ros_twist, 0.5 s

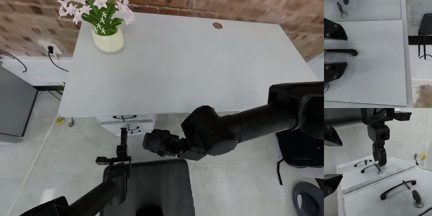R 225 -26 -168, 28 42 -86, 94 -29 17, 25. L 319 134 -370, 93 0 -37, 37 -1 93, 9. Camera 146 5 413, 38 -15 -91, -9 -99 12

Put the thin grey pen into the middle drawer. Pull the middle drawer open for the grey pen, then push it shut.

right_twist: {linear: {x: 0.000, y: -0.001, z: 0.000}, angular: {x: 0.00, y: 0.00, z: 0.00}}
right_gripper: {position: 0.026}
left_twist: {linear: {x: 0.028, y: -0.003, z: 0.000}, angular: {x: -0.01, y: -0.01, z: -0.01}}
left_gripper: {position: 0.027}
